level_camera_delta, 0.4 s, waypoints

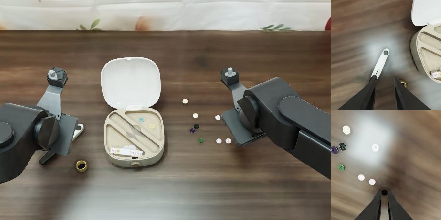R 153 741 398, -8 98 16, 89 0 45, 9. L -193 696 376, 11 90 41, 96 0 -26, 27. Camera 770, 0 85 52, 100 0 0

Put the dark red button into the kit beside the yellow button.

R504497502501501500494 L500500500500500500501
